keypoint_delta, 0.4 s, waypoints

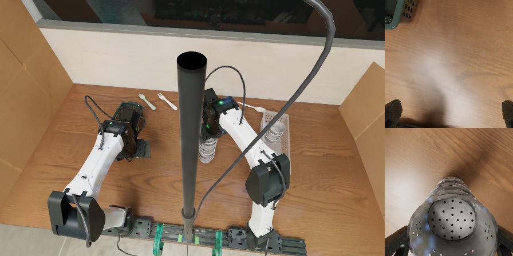R 79 728 451, -9 98 18, 90 0 43, 75. L -218 754 373, -3 99 16, 99 1 14, 92. Camera 930, 1 83 56, 100 -2 0

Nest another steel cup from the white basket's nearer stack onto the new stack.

R500500500484500492516500508 L500500500505500501496500500
